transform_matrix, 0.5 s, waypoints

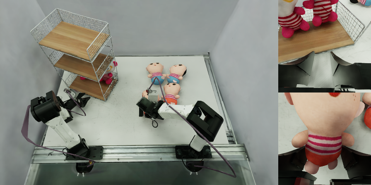R 246 -73 28, 57 1 -82, -1 -100 -2, 86. L 361 352 47, 79 -60 -12, -61 -79 -3, 46. Camera -156 7 968, 51 -1 -86, -1 -100 0
right matrix: 0.819 -0.013 0.573 0.246 -0.022 -1.000 0.008 -0.073 0.573 -0.019 -0.819 0.028; gripper: 0.086
left matrix: 0.077 -0.610 0.788 0.361 -0.092 -0.792 -0.604 0.352 0.993 -0.027 -0.117 0.047; gripper: 0.046

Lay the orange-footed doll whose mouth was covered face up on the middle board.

right matrix: 0.819 -0.016 0.573 0.246 -0.025 -1.000 0.009 -0.073 0.573 -0.022 -0.819 0.028; gripper: 0.030
left matrix: 0.079 -0.610 0.788 0.362 -0.092 -0.792 -0.604 0.352 0.993 -0.025 -0.119 0.047
